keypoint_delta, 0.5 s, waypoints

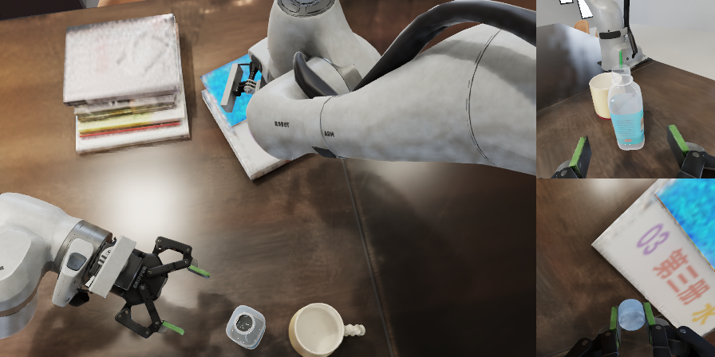R 45 729 402, 0 100 1, 12 -1 99, 31. L -111 720 94, 89 26 -37, -38 0 -93, 88. Camera 848, 0 92 40, 100 0 0

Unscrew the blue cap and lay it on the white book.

R515525562502500529498501467 L500500500500500500500500500
